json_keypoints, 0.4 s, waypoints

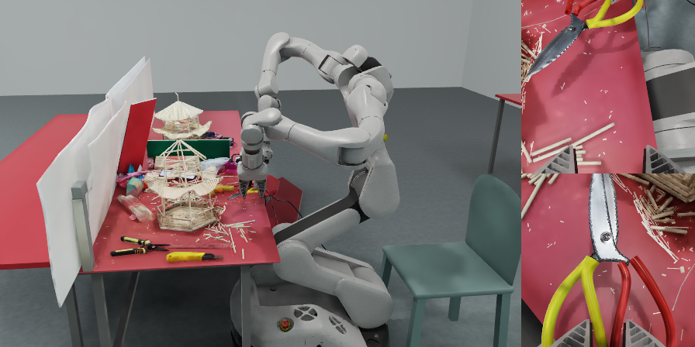R 378 -99 82, 23 27 -93, 74 -67 -1, 23. L 398 139 136, -4 -47 -88, -100 8 0, 51. Camera 539 1788 822, -10 -93 -34, -99 10 0
{"right": {"points": [350.0, -130.9, 194.0, 362.1, -84.4, 82.0, 393.9, -113.2, 81.7]}, "left": {"points": [403.6, 194.9, 241.6, 363.2, 141.5, 135.9, 433.5, 135.5, 135.6]}}

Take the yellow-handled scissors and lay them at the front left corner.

{"right": {"points": [375.3, -58.2, 200.9, 376.8, -15.3, 88.4, 396.1, -20.6, 88.4]}, "left": {"points": [403.7, 194.9, 241.4, 363.8, 141.4, 135.7, 433.2, 135.6, 135.4]}}
